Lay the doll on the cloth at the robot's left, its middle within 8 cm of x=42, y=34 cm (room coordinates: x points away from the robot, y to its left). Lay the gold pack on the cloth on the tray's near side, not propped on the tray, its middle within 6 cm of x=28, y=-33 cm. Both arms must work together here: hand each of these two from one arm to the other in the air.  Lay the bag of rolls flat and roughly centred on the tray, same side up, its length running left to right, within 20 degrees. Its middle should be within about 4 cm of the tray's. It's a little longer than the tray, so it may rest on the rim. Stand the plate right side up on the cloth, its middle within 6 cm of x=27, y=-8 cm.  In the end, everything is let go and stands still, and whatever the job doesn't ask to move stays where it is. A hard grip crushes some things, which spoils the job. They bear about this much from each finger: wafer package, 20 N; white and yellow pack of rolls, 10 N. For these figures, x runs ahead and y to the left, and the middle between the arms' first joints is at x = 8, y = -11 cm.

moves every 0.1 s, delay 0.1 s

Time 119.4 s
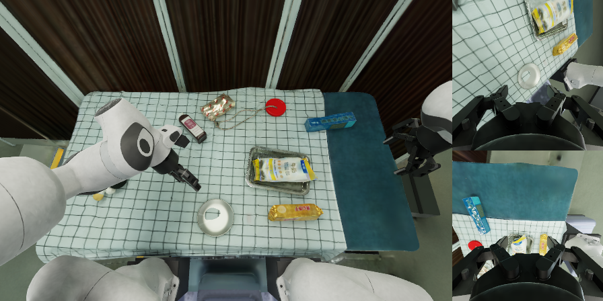C566 R617651310483598500501500400085e570549213 L472675299543586473572449452085e431548223

hold
hold
hold
hold
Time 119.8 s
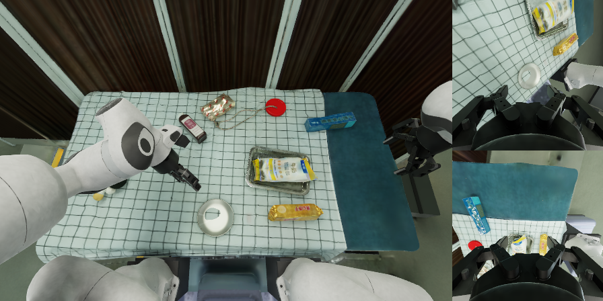C566 R617651310483598500501500400085e570549213 L472676299543586473572449452085e432548224

hold
hold
hold
hold
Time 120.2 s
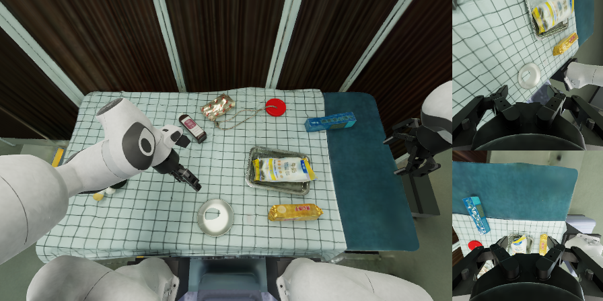C566 R617651310483598500501500400085e570549213 L472676299543586473572449452085e432548224

hold
hold
hold
hold
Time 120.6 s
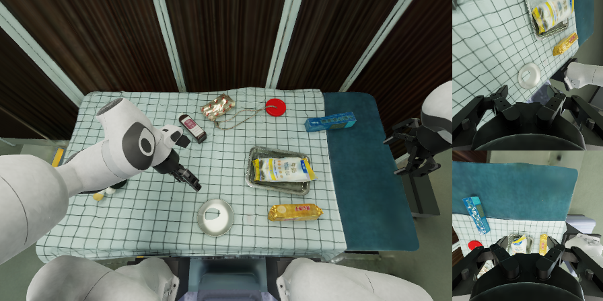C566 R617651310483598500501500400085e570549213 L472676299543586473572449452085e432548224

hold
hold
hold
hold
